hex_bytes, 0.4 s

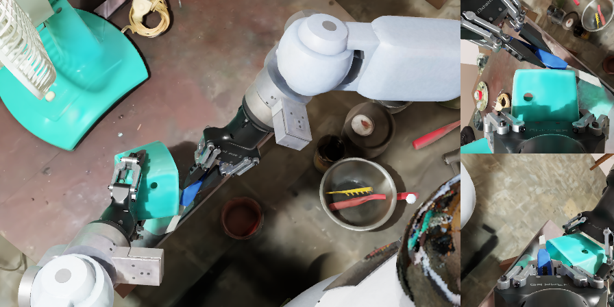R -55 1053 324, -56 75 -36, -82 -57 9, 21. L -131 1072 344, 18 67 72, -2 73 -68, 91. Camera 1218, 0 94 34, 100 0 0

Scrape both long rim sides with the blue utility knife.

74E7E88837FF7FF801FFF8068058037F98057FE846
